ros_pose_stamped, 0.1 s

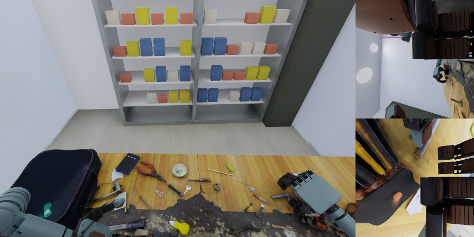R 424 -450 29, 32 -7 -94, -95 -9 -31, 30, tips -73 -76 105, -76 -115 113, -54 -127 111, -14 -81 61, 5 -92 52. L 249 131 188, 22 -76 61, -40 -64 -65, 146, tips -82 47 121, -117 209 88, -92 222 82, -12 82 61, 8 92 53. Base. Camera 56 2 695, 79 0 -61, 0 -100 0
right_pose: {position: {x: 0.4235, y: -0.4501, z: 0.0287}, orientation: {x: -0.723, y: 0.671, z: -0.144, w: 0.084}}
right_gripper: {position: 0.0300}
right_thumb: {thumb_x: -0.0725, thumb_y: -0.0763, thumb_z: 0.1053}
right_index: {index_x: -0.0757, index_y: -0.1150, index_z: 0.1128}
right_middle: {middle_x: -0.0536, middle_y: -0.1271, middle_z: 0.1112}
right_ring: {ring_x: -0.0140, ring_y: -0.0812, ring_z: 0.0612}
right_little: {little_x: 0.0054, little_y: -0.0919, little_z: 0.0523}
left_pose: {position: {x: 0.2494, y: 0.1313, z: 0.1884}, orientation: {x: 0.186, y: -0.399, z: 0.887, w: 0.141}}
left_gripper: {position: 0.1465}
left_thumb: {thumb_x: -0.0822, thumb_y: 0.0471, thumb_z: 0.1207}
left_index: {index_x: -0.1174, index_y: 0.2093, index_z: 0.0877}
left_middle: {middle_x: -0.0924, middle_y: 0.2224, middle_z: 0.0822}
left_ring: {ring_x: -0.0120, ring_y: 0.0822, ring_z: 0.0610}
left_little: {little_x: 0.0084, little_y: 0.0917, little_z: 0.0529}
base: {forward: 0.0000, left: 0.0000, turn_left: 0.000}

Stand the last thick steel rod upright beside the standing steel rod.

right_pose: {position: {x: 0.4252, y: -0.4532, z: 0.0200}, orientation: {x: -0.723, y: 0.671, z: -0.144, w: 0.084}}
right_gripper: {position: 0.0299}
right_thumb: {thumb_x: -0.0722, thumb_y: -0.0763, thumb_z: 0.1052}
right_index: {index_x: -0.0756, index_y: -0.1148, index_z: 0.1128}
right_ring: {ring_x: -0.0140, ring_y: -0.0810, ring_z: 0.0608}
right_little: {little_x: 0.0054, little_y: -0.0917, little_z: 0.0518}
left_pose: {position: {x: 0.2495, y: 0.1314, z: 0.1884}, orientation: {x: 0.186, y: -0.398, z: 0.887, w: 0.141}}
left_gripper: {position: 0.1467}
left_thumb: {thumb_x: -0.0821, thumb_y: 0.0471, thumb_z: 0.1208}
left_middle: {middle_x: -0.0924, middle_y: 0.2224, middle_z: 0.0821}
left_little: {little_x: 0.0084, little_y: 0.0917, little_z: 0.0528}
